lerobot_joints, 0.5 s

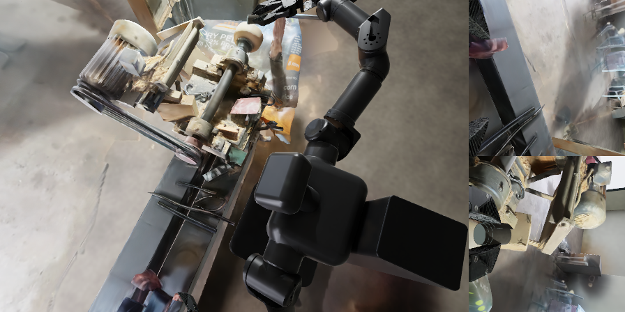R joints 142 -68 -125 -69 -97 -4 69, 416 -627 462, 79 51 -34, 55 -84 0, 26. L joints 24 26 71 -152 -5 74 -95, 268 443 316, 75 -29 -60, -38 -92 -3, 95. Camera 147 159 1214, 13 -28 -95, -91 -41 0
{"right_j1.pos": 142.0, "right_j2.pos": -68.0, "right_j3.pos": -124.9, "right_j4.pos": -69.4, "right_j5.pos": -96.6, "right_j6.pos": -4.3, "right_j7.pos": 69.4, "right_grip.pos": 27, "left_j1.pos": 24.3, "left_j2.pos": 25.8, "left_j3.pos": 71.3, "left_j4.pos": -152.4, "left_j5.pos": -5.0, "left_j6.pos": 74.2, "left_j7.pos": -94.7, "left_grip.pos": 100}

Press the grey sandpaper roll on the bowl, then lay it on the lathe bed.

{"right_j1.pos": 142.4, "right_j2.pos": -68.2, "right_j3.pos": -125.0, "right_j4.pos": -69.3, "right_j5.pos": -96.4, "right_j6.pos": -4.2, "right_j7.pos": 69.5, "right_grip.pos": 0, "left_j1.pos": 24.3, "left_j2.pos": 25.8, "left_j3.pos": 71.3, "left_j4.pos": -152.4, "left_j5.pos": -5.0, "left_j6.pos": 74.2, "left_j7.pos": -94.7, "left_grip.pos": 100}
